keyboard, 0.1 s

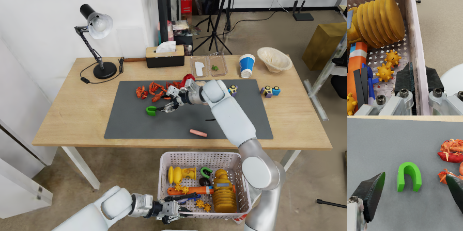R -109 767 692, -81 51 29, 24 -15 96, 71. L 19 881 217, 82 57 2, -4 10 -99, 4. Camera 863, -4 78 62, 100 5 0

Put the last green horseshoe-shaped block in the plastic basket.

R> a5 f9 w2 k1 x5 L> x4
